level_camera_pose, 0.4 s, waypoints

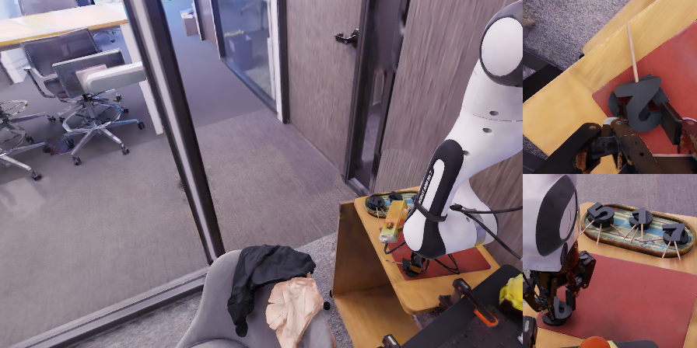R 364 817 524, 0 100 0, 52 0 86, 37. Camera 839, -6 64 77, 100 10 0
R591704381500600500552500586037

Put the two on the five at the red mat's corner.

R591704381500600500551500586007
